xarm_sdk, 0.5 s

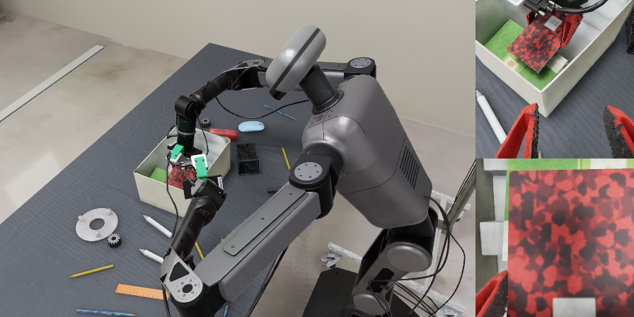R 483 30 117, 2 28 -96, 100 -1 2, 80. L 332 174 246, 48 -62 -62, -79 -62 0, 37. Camera -111 867 1127, 31 -66 -69, -91 -42 0
right.set_servo_cartesian([483.0, 29.8, 117.2, 179.0, -16.1, 89.9])
right.set_gripper_position(757)
left.set_servo_cartesian([332.3, 174.2, 246.5, -179.9, -51.8, -52.0])
left.set_gripper_position(354)

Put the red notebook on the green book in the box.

right.set_servo_cartesian([479.7, 47.2, 78.6, 179.8, -16.9, 89.7])
right.set_gripper_position(850)
left.set_servo_cartesian([332.3, 174.2, 246.4, -179.9, -51.7, -52.0])
left.set_gripper_position(338)
